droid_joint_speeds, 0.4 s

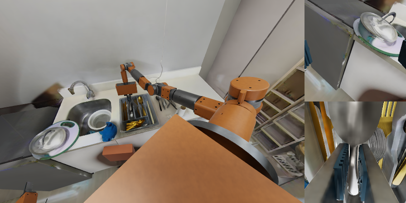R joints 163 -86 -72 -19 -12 98 23, 635 -340 102, -11 8 -99, -54 -84 -1, 10. L joints -66 -94 100 -130 15 38 -24, 467 383 147, 93 -1 -36, 9 -96 27, 88. Torso joints 319. Base. Head -45 48. Camera 41 -42 765, 48 -47 -74, -71 -71 -1

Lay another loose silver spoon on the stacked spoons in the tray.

[0.13, -0.04, 0.69, 0.24, -0.63, -0.09, -0.01, 1.00, -0.02, 0.00, 0.01, -0.05, 0.00, 0.06, 0.00, 0.00, -0.023, 0.000, 0.000, 0.005, 0.00, 0.00]
